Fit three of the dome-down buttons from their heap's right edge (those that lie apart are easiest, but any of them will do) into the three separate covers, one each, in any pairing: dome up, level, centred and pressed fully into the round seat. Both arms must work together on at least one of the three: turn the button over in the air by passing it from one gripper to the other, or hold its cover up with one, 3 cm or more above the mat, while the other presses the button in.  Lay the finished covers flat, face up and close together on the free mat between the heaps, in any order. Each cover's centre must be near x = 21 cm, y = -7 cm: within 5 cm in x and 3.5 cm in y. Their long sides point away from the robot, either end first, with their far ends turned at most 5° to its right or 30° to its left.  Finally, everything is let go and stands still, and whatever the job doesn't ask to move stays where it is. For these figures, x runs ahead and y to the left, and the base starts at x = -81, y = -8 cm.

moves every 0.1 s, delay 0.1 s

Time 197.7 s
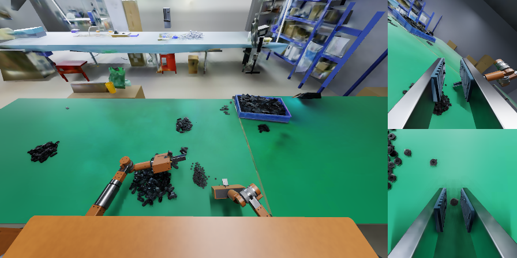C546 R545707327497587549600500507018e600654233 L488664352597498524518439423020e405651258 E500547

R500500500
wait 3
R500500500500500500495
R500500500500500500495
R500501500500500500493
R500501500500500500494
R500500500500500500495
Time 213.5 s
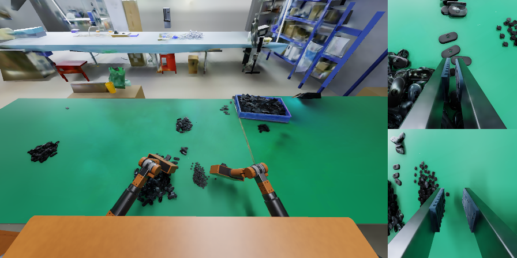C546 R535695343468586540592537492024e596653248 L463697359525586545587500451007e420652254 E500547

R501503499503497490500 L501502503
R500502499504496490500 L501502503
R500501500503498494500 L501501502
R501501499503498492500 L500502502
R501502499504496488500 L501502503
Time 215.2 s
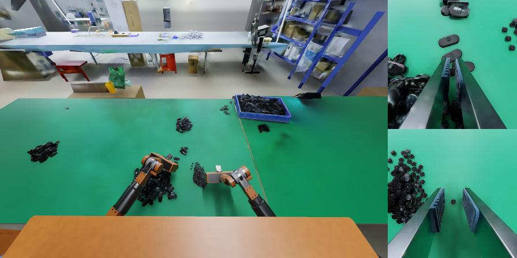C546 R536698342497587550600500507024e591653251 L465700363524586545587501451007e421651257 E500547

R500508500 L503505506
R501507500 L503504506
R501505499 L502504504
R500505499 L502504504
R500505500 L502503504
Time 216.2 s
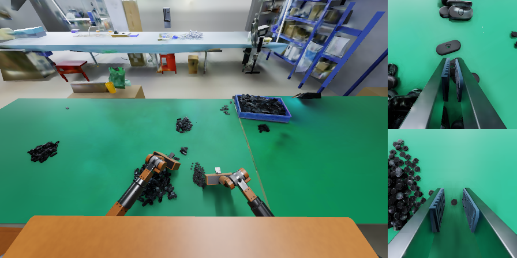C546 R536702342496587550600500508024e592653250 L467703367524586544587501451007e423650261 E500547

R500503500 L501502503
R500503499 L502503503
R500504499 L502503503
R500504500 L501502502
R501503500 L501501502
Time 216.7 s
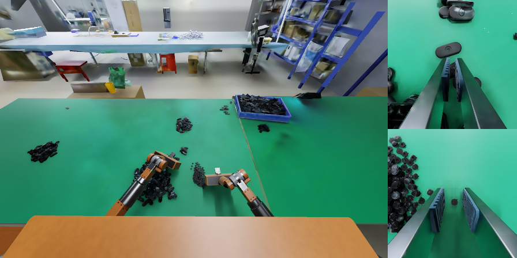C546 R536704342496587550600500508024e592653249 L468704369524586545587501451007e423649262 E500547

L501503501
L500504500
L500503500
hold
hold
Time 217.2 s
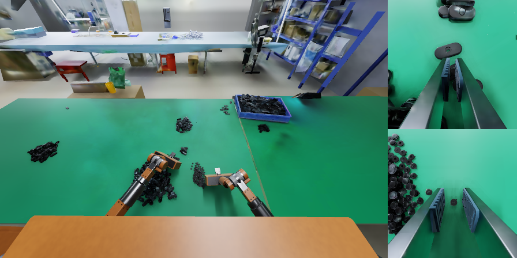C546 R536704342497587550600500508024e592653249 L468705369524586545587501451007e423649263 E500547

hold
hold
L500501500500500501514
hold
L500500500500500500496
L500500500500500500490
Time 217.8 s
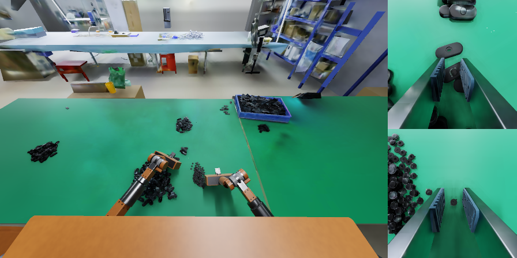C546 R536704342497587550600500508024e592653249 L468705369524586545587501451014e423649263 E500547

hold
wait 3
L500499500
L500498500
L500497500
L500499500500500500495
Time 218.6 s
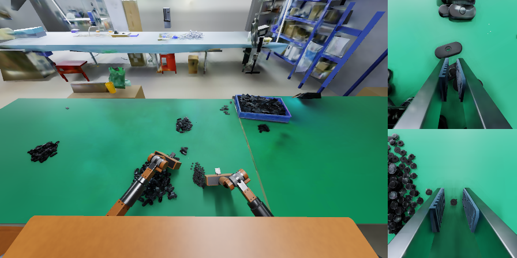C546 R536704342497587550600500508024e592653249 L468705369524586544587501451010e423649263 E500547

L500502500500500500495
L500502500
L500502500
L500502499
L500502500
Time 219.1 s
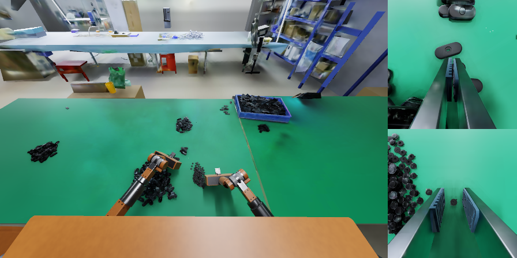C546 R536704342497587550600500508024e592653249 L468705369524586544587501451001e424649263 E500547

L500502500
hold
L500500500
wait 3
L500498500500500500540
L500495500500500500540
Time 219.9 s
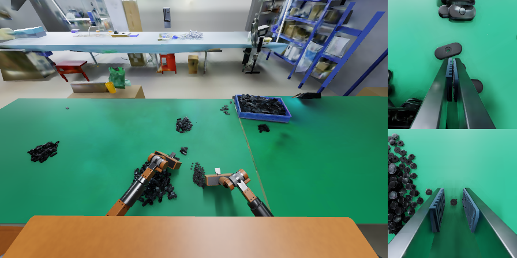C546 R536704342497587550600500508024e592653249 L468705369524586545587501451010e425649262 E500547

L499496500500493500540
L499499501500486500529
L501501499500485499517
L501501499500485499505
L501501499500485500500
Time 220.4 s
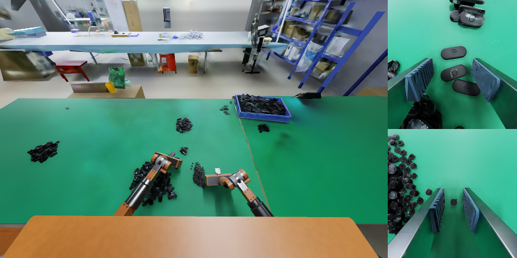C546 R536704342497587550600500508024e592653249 L467704370514586549596501471052e433648260 E500547

L501500499499485500500
L501500499499484500500
L500500500500484500500
L501501499500491499500e506498500
Le497501501
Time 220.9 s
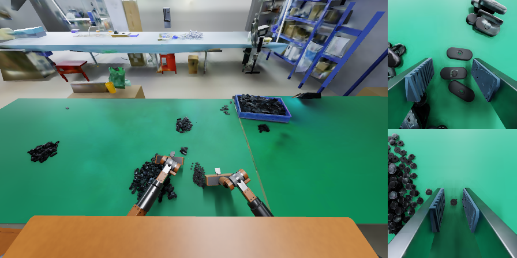C546 R536704342497587550600500508024e592653249 L468703370502586551600500496052e442646257 E500547

hold
hold
hold
R500502500500500500495 L499501501
R500503500500500500495 L498502502
R500504499500500500494 L497502502
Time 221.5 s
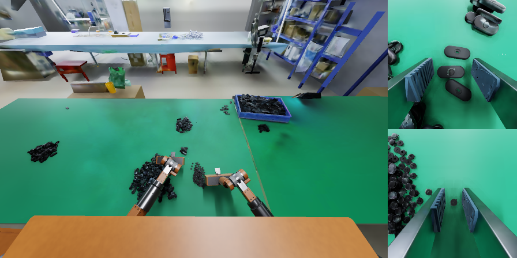C546 R536705342496587550600500508021e592653249 L467704369501586551600500497052e442646258 E500547

R500503499 L498502502500499500500
R500503500 L499503501e491503504
R500503500 L500504500e489503504
R500503500 L499504501
R500503500 L500504500
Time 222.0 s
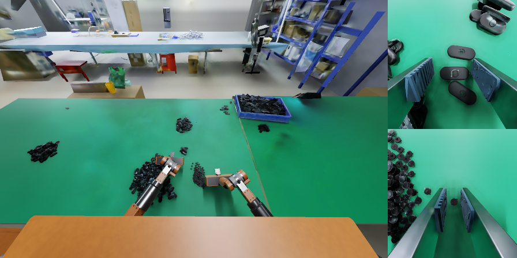C546 R536706342496587550600500508018e592653249 L466706370501586550600501498052e439647259 E500547

R501502500 L500503500
R501502500 L500502500
R500502500
R500502500
R500502500 Le493502503
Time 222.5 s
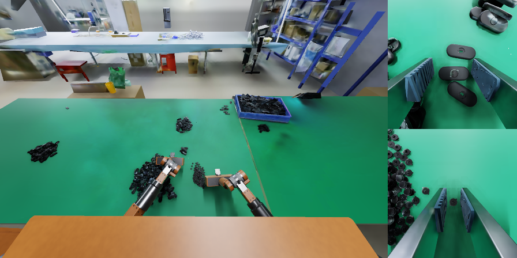C546 R536707342497587550600500508018e592653249 L466706370501586551600500498052e439647259 E500547

R499502500 Le492502503
R500502500
R500502500
R500500500
L500500500
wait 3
R500500500500500500495 L500500500500500500495
R500501500500500500495 L500500500500500500495
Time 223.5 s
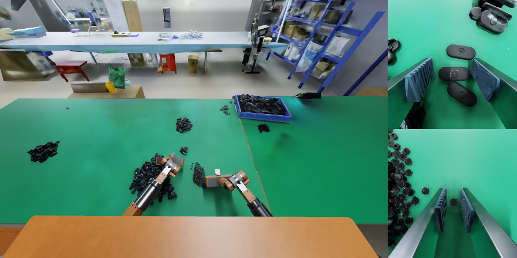C546 R536707342497587550600500508016e592653248 L466706370501586551600500498050e437647260 E500547

R500501500500500500495 L500501500500500500495
R500500500500500500495 L500501500500500500495
R500500500500500500495 L500500500500500500495
R500501500500500500495 L500500500500500500495
R500501500500500500495 L500501500500500500495
